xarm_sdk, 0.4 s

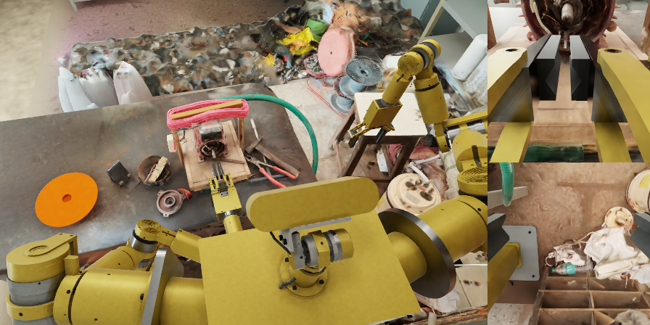R 434 -455 134, 2 1 -100, 2 -100 -1, 91. L 461 93 97, 96 6 -26, 6 -100 0, 7. Camera -148 111 1075, 53 -10 -84, -19 -98 0
right.set_servo_cartesian([434.3, -454.8, 134.0, -179.3, -0.9, 1.3])
right.set_gripper_position(850)
left.set_servo_cartesian([461.4, 93.4, 97.4, 179.1, -75.1, 4.5])
left.set_gripper_position(67)

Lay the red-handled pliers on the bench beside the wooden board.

right.set_servo_cartesian([434.4, -454.8, 134.1, -179.4, -0.9, 1.3])
left.set_servo_cartesian([461.4, 124.7, 96.6, 189.6, -65.6, -1.2])
left.set_gripper_position(84)
